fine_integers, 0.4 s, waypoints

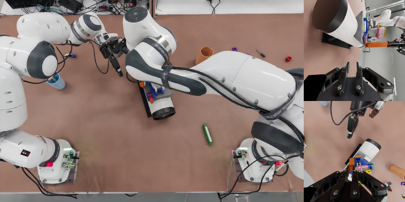R 330 59 292, 0 0 -100, 81 -59 0, 13. L 403 187 158, -79 -47 -39, -34 -20 92, 25. Camera -87 14 1038, 35 0 -94, -1 -100 0
33037,5944,29231,27968,14258,-16,1253,40277,18697,15837,17688,-10106,-6622,2464

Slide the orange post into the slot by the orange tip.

33192,6266,28997,28472,11811,276,0,40277,18703,15810,17692,-10109,-6621,2485
